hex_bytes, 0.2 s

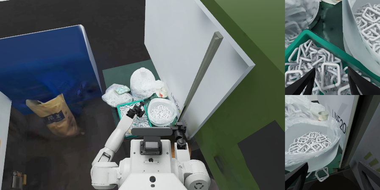R 291 1345 555, -1 38 92, 100 1 1, 89. L 1 1418 721, 40 75 53, 76 4 -64, 58. Camera 1509, 1 85 53, 100 -1 0

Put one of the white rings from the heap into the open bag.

8008008008008008000217EE80180780080080059B
